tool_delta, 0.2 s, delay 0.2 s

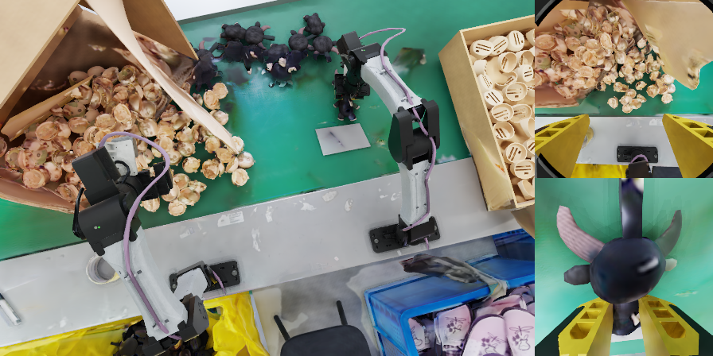R 243 1089 439, 1 100 -1, 100 -1 -2, 28. L -288 788 134, -12 88 45, 98 2 22, 94. Camera 1094, 0 99 16, 100 0 0

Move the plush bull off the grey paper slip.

R503503511500500499497
